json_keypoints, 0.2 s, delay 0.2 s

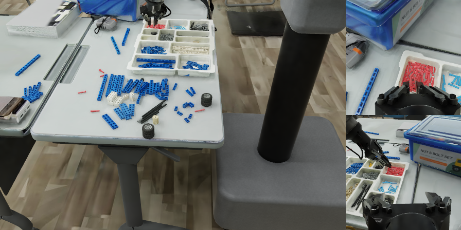R 290 -334 122, 78 19 -60, 23 -97 -1, 88. L 484 -228 31, 15 -55 -82, -96 -27 1, 12. Camera 326 934 568, 5 -77 -64, -100 -7 0
{"right": {"points": [196.7, -357.6, 193.7, 277.3, -281.9, 122.5, 302.6, -386.7, 121.2]}, "left": {"points": [466.1, -162.3, 129.9, 468.3, -232.1, 31.0, 499.2, -223.5, 30.8]}}

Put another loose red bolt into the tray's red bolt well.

{"left": {"points": [482.9, -121.8, 158.6, 489.2, -188.1, 57.5, 519.3, -176.7, 57.0]}}
